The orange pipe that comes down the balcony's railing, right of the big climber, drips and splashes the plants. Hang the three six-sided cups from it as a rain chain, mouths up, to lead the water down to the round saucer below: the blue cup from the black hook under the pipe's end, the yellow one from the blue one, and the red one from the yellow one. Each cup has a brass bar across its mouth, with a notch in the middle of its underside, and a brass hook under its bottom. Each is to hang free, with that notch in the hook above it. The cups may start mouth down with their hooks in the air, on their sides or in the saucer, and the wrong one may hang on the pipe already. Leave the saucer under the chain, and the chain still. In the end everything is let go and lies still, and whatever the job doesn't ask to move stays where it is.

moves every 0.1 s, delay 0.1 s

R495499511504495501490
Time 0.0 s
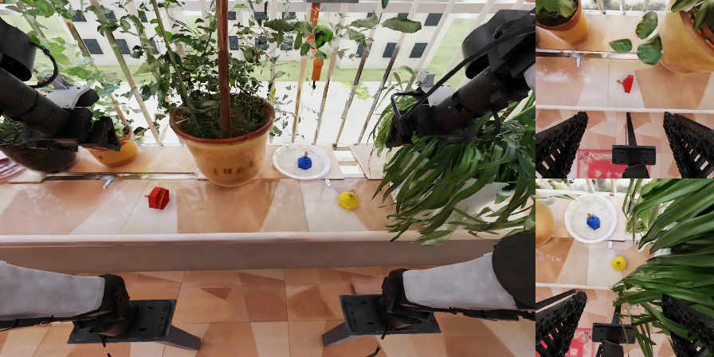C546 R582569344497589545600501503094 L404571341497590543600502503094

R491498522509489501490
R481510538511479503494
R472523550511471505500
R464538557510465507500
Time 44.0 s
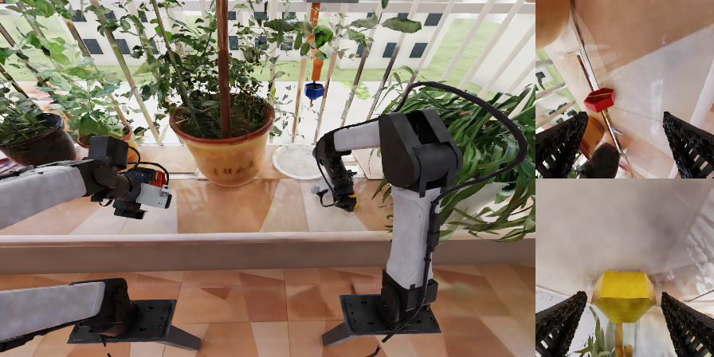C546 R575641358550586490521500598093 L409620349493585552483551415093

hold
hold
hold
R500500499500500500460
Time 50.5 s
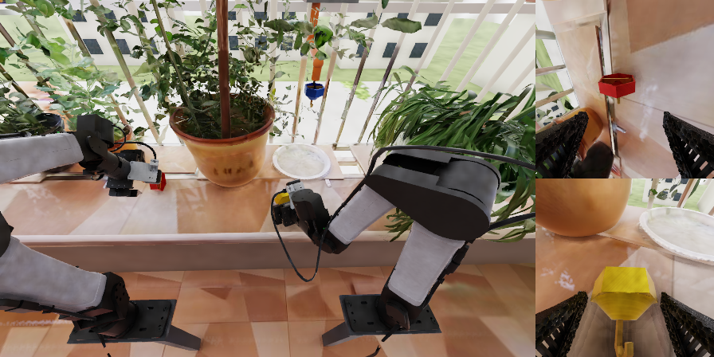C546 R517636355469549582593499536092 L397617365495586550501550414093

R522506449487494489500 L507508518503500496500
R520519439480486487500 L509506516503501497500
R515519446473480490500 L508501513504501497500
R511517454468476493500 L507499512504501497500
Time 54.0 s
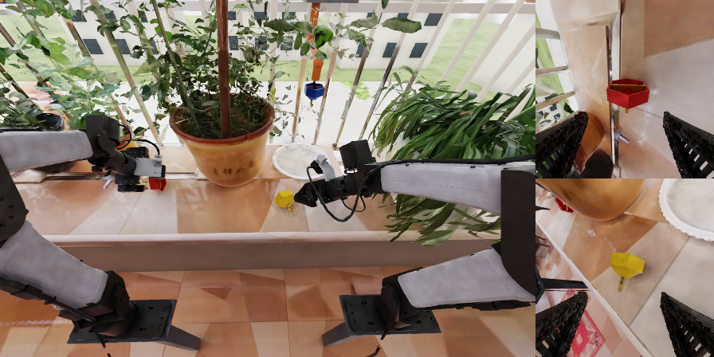C546 R529622348435570531572544553092 L398620370498585552503552415093

hold
R500500506499506500500
R500500512498512501500
R492500521496517502500
R486501530496521503500
R480508533498518503492
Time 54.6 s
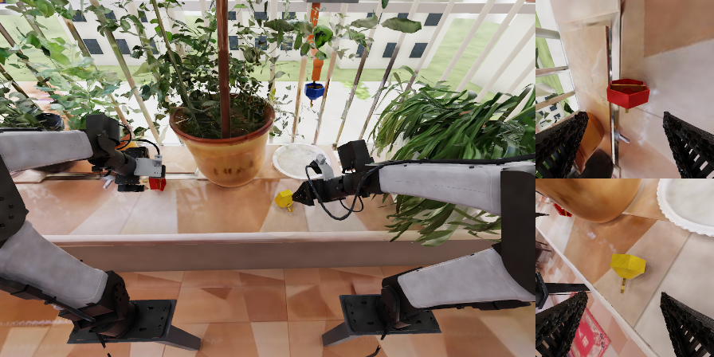C546 R527624348436570531575549544092 L398620370498585552503552415093

R477511537501515503492
R478512536503512502495
R478513534505509501500
R483510530505507500500
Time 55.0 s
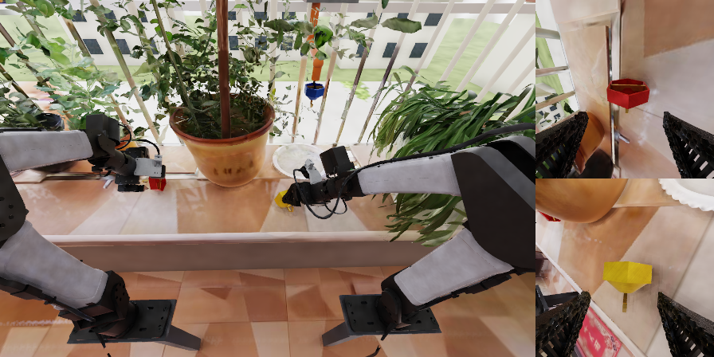C546 R520633351438573530578552535085 L398620370498585552503552415093

R486509526505506500500
R492501524505506500500
R495496523506505500500
R497492523507505500500
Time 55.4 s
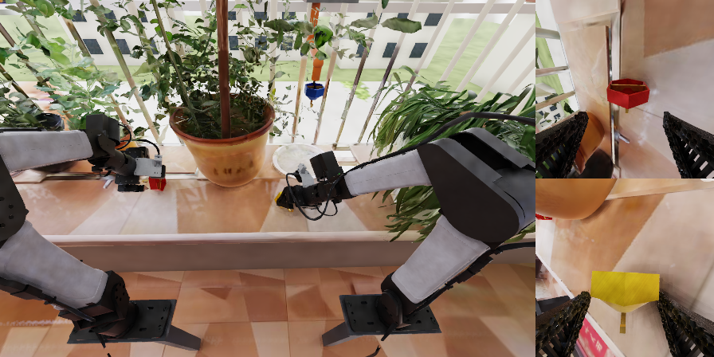C546 R517637353439574529579552533085 L398620370498585552503552415093

R497492522507505500500
R498494520506505500500
R498494519506505500500
R498494516505504500500
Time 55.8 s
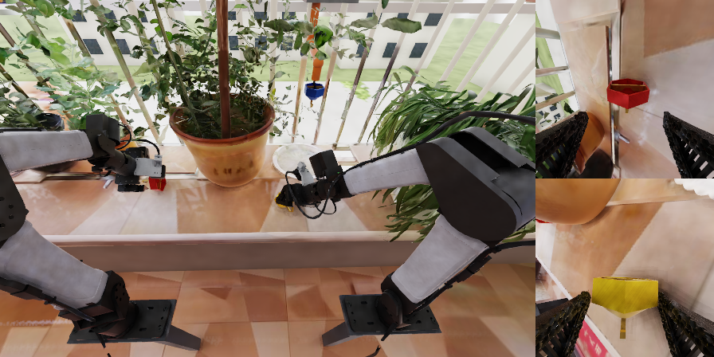C546 R517636355439573532579551533085 L398620370498585552503552415093

R499496510504503500500
R500498505
hold
hold
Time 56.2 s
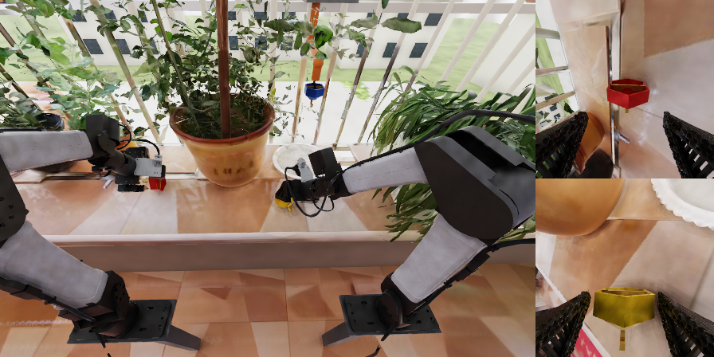C546 R517635359440571537580550533085 L398620370498585552503552415093

R500502498
R500501498
R500502498
R501502498
R501502498
R501501498
R500501498
hold
R505501488496497500500
R510501477492495500500
R518497469490495499500
R524491462490495499500
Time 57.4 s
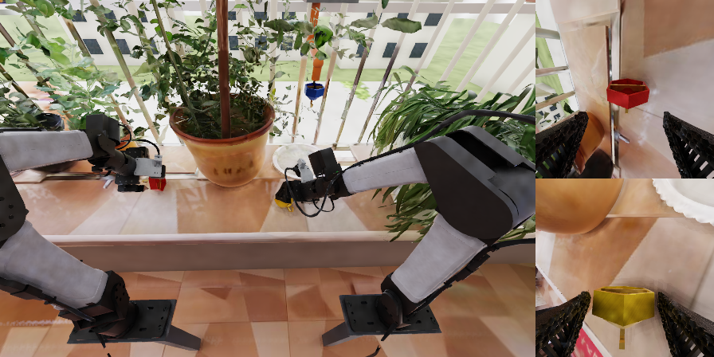C546 R518636356441573533580550532085 L398620370498586552503552415094

R527479465493496500500
R526472468496496501500
R520469484501498502500
R515469496504500501500
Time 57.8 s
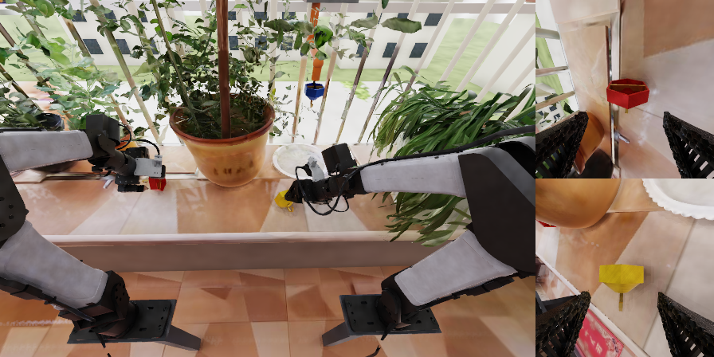C546 R525626352441573534580550532085 L398620370498586552503552415094

R508480498
R504487497
R502488497
R502488498
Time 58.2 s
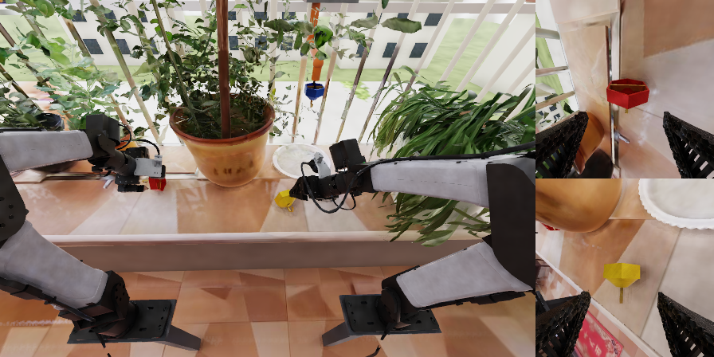C546 R527625352441573535581550532085 L398620370498586552503552415094

R502488498
R502488499
R501489499
R499492498
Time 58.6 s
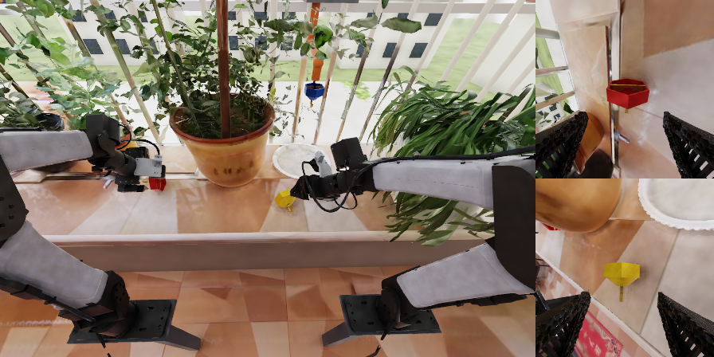C546 R528622352441573536581549532085 L398620370498586552503552415094

R499497497
R499500498
hold
hold
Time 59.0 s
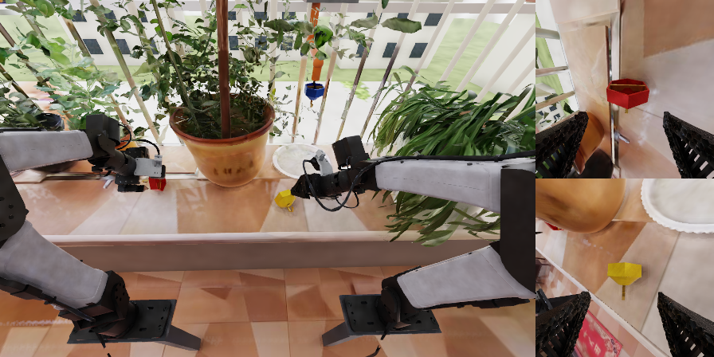C546 R527622351440572535580550533085 L398620370498586552503552415094

hold
hold
R500499493498498502508
R501499485496496503508
R503495487498497502505
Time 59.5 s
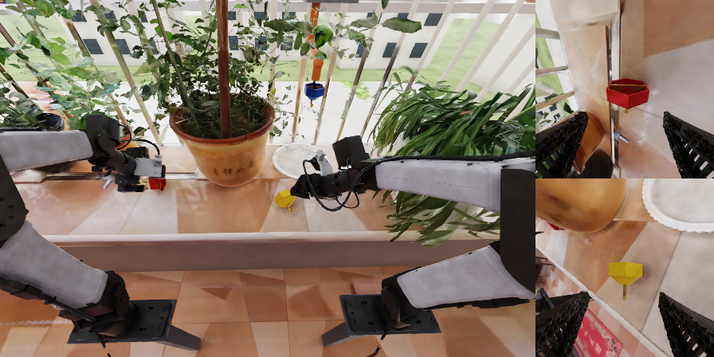C546 R528621350439572533579552534092 L398620370498586552503552415094

R505493491501499502500
R502498499502501500500
R500505505502503498500
R498512505500502497500
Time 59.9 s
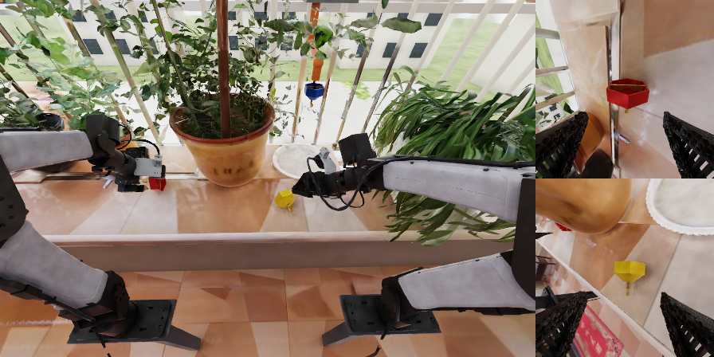C546 R528618350437570535578552535092 L398620370498586552503552415094

R498515507499503497500
R498515507499503497500
R499513507499503497500
R499509507500503497500
